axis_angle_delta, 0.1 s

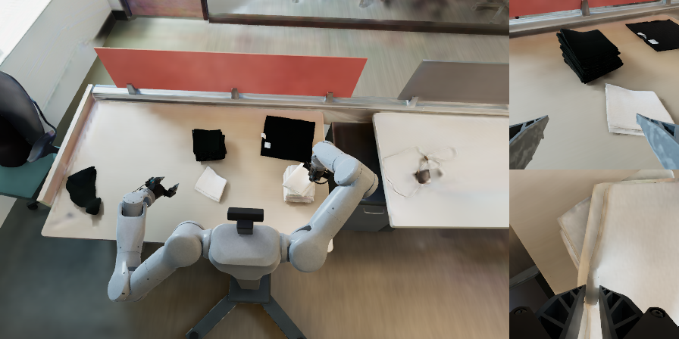R 432 -308 153, 0 0 -100, 48 88 0, 9. L 351 405 203, 76 -30 -58, -37 -93 0, 83. Camera -196 -40 1414, 47 3 -88, 6 -100 0

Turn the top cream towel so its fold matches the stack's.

right position: 0.5 -0.1 -0.1; rotation: 0.01 0.08 1.00 6.4; gripper: 0.0
